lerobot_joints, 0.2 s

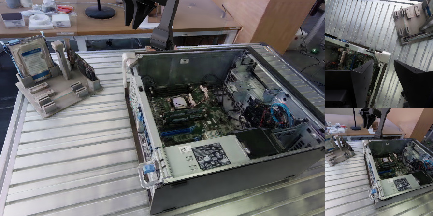R joints -9 65 81 -81 1 32, 226 -40 267, 41 -8 -91, -62 -75 -21, 39. Camera 719 168 504, -68 -12 -72, -29 95 11
{"j1.pos": -9.4, "j2.pos": 65.3, "j3.pos": 80.9, "j4.pos": -81.1, "j5.pos": 0.9, "j6.pos": 32.1, "grip.pos": 46}

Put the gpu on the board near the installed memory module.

{"j1.pos": -17.5, "j2.pos": 57.6, "j3.pos": 81.0, "j4.pos": -83.7, "j5.pos": 0.8, "j6.pos": 20.6, "grip.pos": 46}
